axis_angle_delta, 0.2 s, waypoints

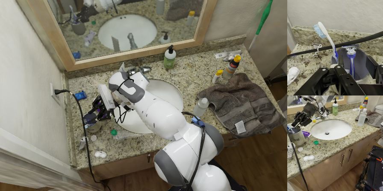R 686 101 131, 24 83 -50, 96 -27 0, 44. Camera 201 171 1172, 35 -29 -89, -65 -76 0

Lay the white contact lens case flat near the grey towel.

position: -0.3 -0.5 1.4; rotation: -0.48 0.84 0.23 0.4; gripper: 4.4
